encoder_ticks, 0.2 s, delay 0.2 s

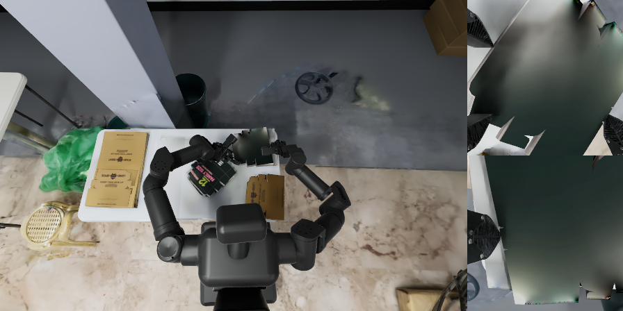R joints -40 -48 55 -96 23 31 51, 574 -235 76, 46 14 -88, 88 8 47, 0. L joints 94 154 68 -79 97 35 -5, 491 -2 62, 12 -52 -85, -77 -59 25, 86. Camera 64 12 1314, 33 0 -94, 0 -100 0
1593,1500,2679,959,2313,2397,2624,0,3120,3798,2819,1144,3153,2450,1994,86

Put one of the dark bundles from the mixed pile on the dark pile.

1620,1505,2632,983,2299,2389,2617,0,3141,3916,2819,1305,3090,2401,1850,82
